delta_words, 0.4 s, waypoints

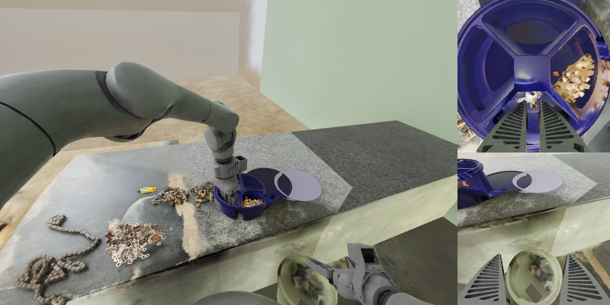R 322 626 312, 0 71 71, 100 0 0, 119. L 3 597 519, 8 100 4, 67 -3 -74, 24. Base. Camera 637, 0 55 84, 100 0 0

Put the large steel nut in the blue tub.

R right 0 tipaway 0 L left 10 up 86 near 2 tipaway 0 B500500500
